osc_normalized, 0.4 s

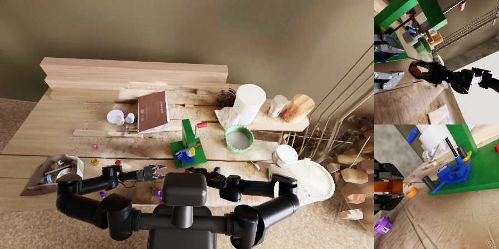R 330 -17 103, 38 81 -44, -70 -6 -71, 26. L 312 119 148, 22 -96 -15, -88 -13 -45, 36. Camera -110 -7 1276, 56 0 -83, 4 -100 2

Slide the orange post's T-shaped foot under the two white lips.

[0.056, 0.119, 0.042, 0.263, 0.013, -0.203, 0.78, 0.024, -0.131, -0.021, 0.000, 0.000, 0.000, 0.32]
